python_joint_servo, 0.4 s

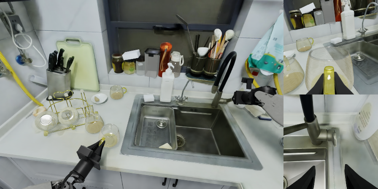R joints -47 -58 46 82 -86 -40 -31, 778 -472 161, 75 -13 -65, -15 -99 3, 43. L joints 33 73 -78 -116 42 -29 -33, 528 238 101, 91 -40 8, -38 -91 -17, 14. Torso joints -414. Base. Camera 152 62 637, 81 0 -59, 1 -100 1
right.servo_j([-0.814, -1.009, 0.796, 1.432, -1.500, -0.691, -0.540])
right.gripper.move(0.043)
left.servo_j([0.584, 1.279, -1.359, -2.018, 0.740, -0.498, -0.577])
left.gripper.move(0.014)
torso.move(-0.414)
base.move(0.000, 0.000, 0.000)

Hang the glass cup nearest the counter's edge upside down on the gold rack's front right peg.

right.gripper.move(0.044)
left.servo_j([0.617, 1.316, -1.312, -2.089, 0.593, -0.227, -0.660])
left.gripper.move(0.000)
